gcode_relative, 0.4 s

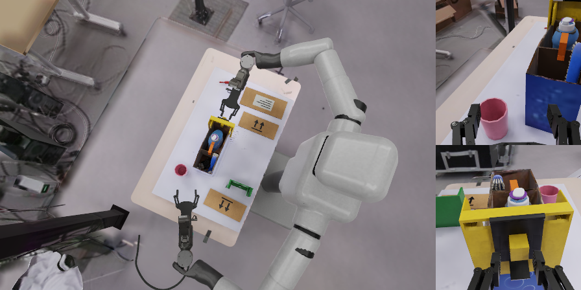R 418 -138 187, -2 97 -25, 100 2 -2, 35. L 430 260 204, 44 -88 -21, -90 -43 -8, 72. Camera 313 192 1240, 8 -17 -98, -91 -42 0

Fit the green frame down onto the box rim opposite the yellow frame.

T1 G91 G1 X-2.6 Y-26.4 Z17.9 A-1.3 B-1.7 C2.1 S34.9
T2 G91 G1 X0.0 Y0.0 Z0.0 A0.0 B0.0 C0.0 S72.4
